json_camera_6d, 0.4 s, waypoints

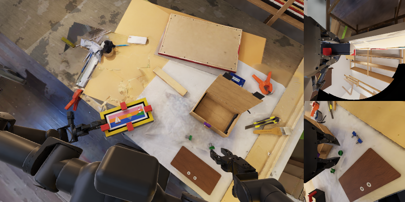R 340 269 864, -6 -10 99, -99 12 -5, 49. L -267 121 926, 94 -32 11, 1 -29 -96, 47. Camera 957, 1 -29 -96
{"right": {"position": [0.340, 0.269, 0.864], "rotation": [0.112, 0.988, 0.109, -0.992, 0.118, -0.046], "gripper": 0.049}, "left": {"position": [-0.267, 0.121, 0.926], "rotation": [-0.341, -0.902, 0.265, 0.011, -0.286, -0.958], "gripper": 0.047}}

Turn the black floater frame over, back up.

{"right": {"position": [0.340, 0.269, 0.864], "rotation": [0.110, 0.988, 0.109, -0.992, 0.116, -0.046], "gripper": 0.048}, "left": {"position": [-0.255, 0.112, 0.863], "rotation": [-0.327, -0.906, 0.268, 0.014, -0.288, -0.958], "gripper": 0.003}}
